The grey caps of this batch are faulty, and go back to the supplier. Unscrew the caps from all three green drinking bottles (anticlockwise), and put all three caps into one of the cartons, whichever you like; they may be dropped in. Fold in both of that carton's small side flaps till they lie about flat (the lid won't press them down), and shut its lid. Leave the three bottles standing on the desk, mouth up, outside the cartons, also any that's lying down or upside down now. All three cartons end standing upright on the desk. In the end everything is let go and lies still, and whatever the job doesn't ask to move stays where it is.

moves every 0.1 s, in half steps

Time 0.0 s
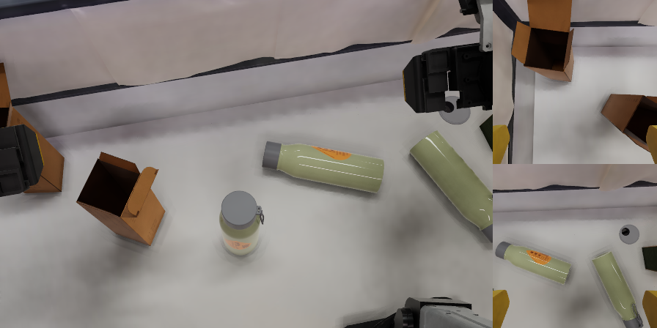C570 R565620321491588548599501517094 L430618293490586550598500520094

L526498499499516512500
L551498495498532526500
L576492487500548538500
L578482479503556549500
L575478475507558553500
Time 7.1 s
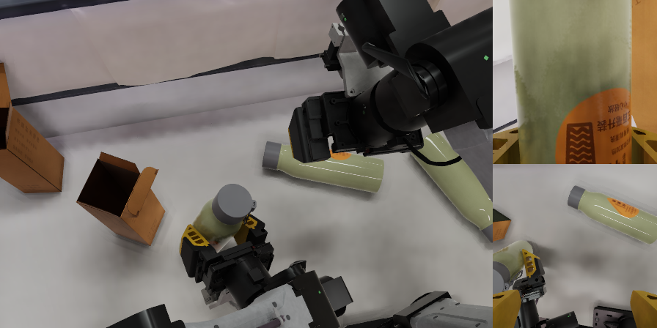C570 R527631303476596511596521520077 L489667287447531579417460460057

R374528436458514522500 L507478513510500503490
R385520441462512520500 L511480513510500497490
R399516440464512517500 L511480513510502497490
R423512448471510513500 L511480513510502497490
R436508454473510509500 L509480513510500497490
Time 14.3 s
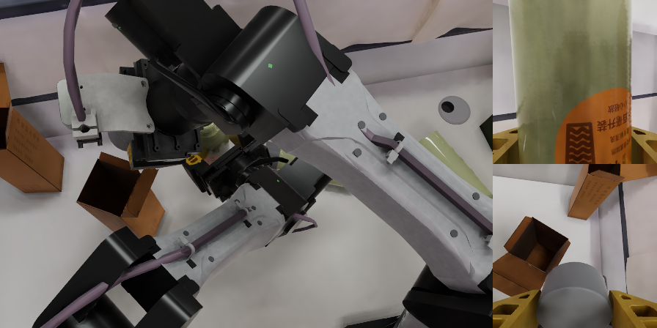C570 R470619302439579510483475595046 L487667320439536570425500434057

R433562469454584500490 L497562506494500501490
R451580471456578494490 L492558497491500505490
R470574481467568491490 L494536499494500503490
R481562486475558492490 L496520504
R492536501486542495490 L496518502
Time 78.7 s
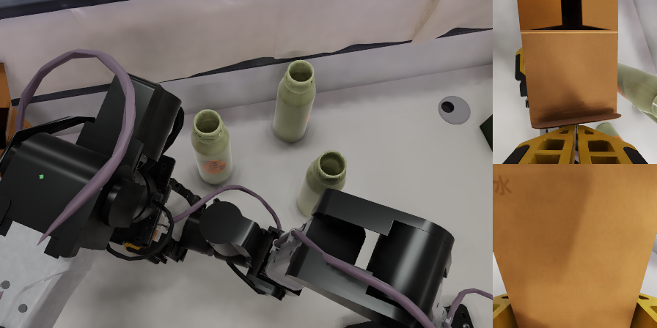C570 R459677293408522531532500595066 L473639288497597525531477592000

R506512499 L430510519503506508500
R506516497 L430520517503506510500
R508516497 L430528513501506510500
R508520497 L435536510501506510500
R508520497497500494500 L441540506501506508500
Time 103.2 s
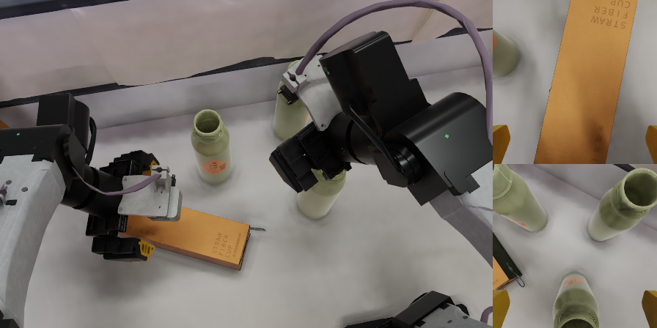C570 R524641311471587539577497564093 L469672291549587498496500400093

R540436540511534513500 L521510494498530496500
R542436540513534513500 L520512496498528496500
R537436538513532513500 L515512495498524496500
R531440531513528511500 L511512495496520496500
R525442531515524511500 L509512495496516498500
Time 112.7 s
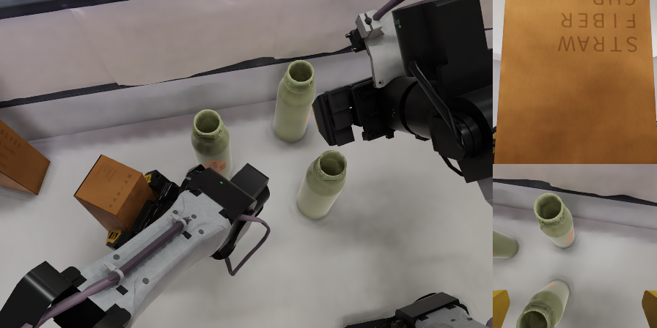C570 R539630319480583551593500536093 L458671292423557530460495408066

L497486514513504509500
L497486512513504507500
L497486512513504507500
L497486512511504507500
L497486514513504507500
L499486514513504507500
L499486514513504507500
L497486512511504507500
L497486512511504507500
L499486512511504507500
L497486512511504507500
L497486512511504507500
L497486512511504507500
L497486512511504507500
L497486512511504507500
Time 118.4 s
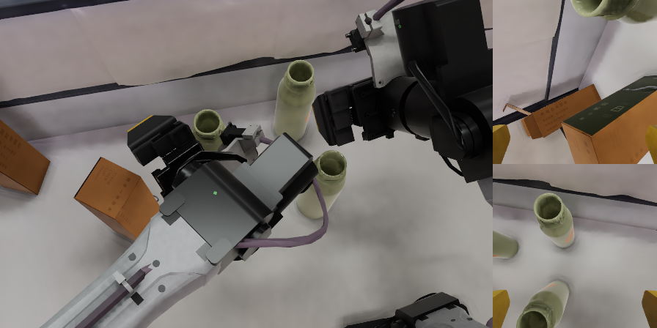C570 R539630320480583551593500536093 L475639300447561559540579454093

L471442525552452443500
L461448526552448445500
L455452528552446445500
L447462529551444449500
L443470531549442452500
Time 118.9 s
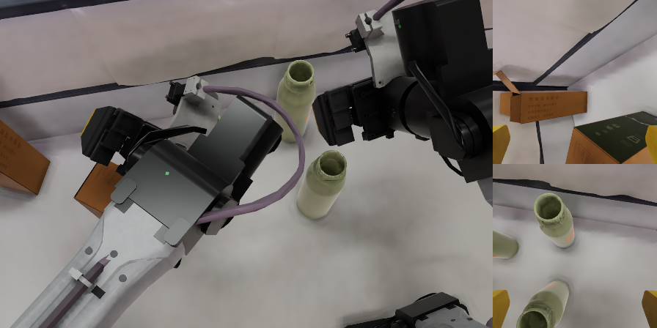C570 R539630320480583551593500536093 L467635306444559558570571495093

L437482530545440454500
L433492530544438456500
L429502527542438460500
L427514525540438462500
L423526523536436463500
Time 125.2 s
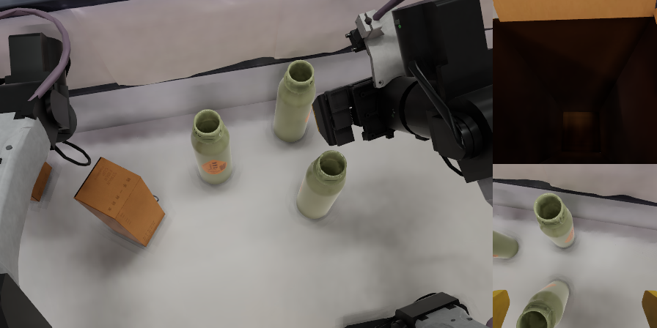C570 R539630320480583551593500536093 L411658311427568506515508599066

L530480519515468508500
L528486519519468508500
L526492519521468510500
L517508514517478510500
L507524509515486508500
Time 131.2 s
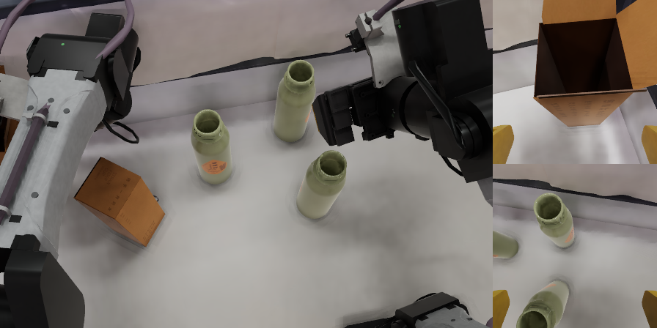C570 R539630320480583551593500536094 L427650311425566500504503600088

done
